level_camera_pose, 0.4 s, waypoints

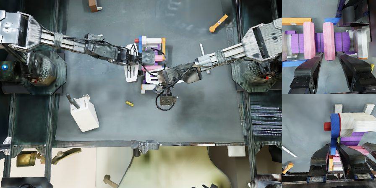R 86 969 263, 0 97 25, -100 0 -1, 12. L 1 970 290, 51 86 0, 0 0 -100, 34. Camera 1039, -1 98 18, 100 1 0
R521742316500597525400500499012 L500743323551586500500500400034

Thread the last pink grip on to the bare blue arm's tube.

R521742316500597525400500499000 L499740323551586500501500400033
